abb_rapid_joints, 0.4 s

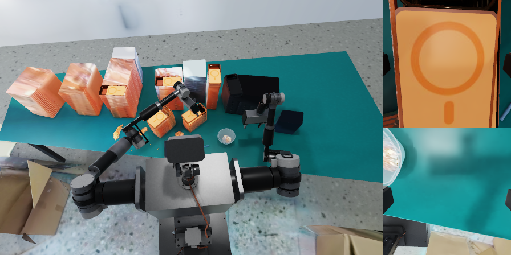R joints 128 -74 -83 -107 17 146 -2, 391 -411 205, -1 1 -100, 1 -100 -1, 82. L joints -142 -108 149 -53 -45 82 -1, 574 -70 142, 0 -29 -96, -83 -53 16, 82. Camera -191 -9 1401, 46 -3 -89, -9 -100 -2
T_ROB_R: MoveAbsJ [127.5,-74.2,-83.5,-107.2,16.6,146.0,-1.7], vmax, fine, tool0;
T_ROB_R: g_MoveTo 81.6;
T_ROB_L: MoveAbsJ [-142.0,-108.3,149.5,-53.4,-44.7,82.0,-1.4], vmax, fine, tool0;
T_ROB_L: g_MoveTo 81.7;

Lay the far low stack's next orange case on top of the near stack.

T_ROB_R: MoveAbsJ [127.3,-74.4,-83.5,-107.5,16.6,146.1,-1.5], vmax, fine, tool0;
T_ROB_L: MoveAbsJ [-141.5,-108.4,150.7,-54.5,-43.4,82.1,-3.3], vmax, fine, tool0;
T_ROB_L: g_MoveTo 82.0;
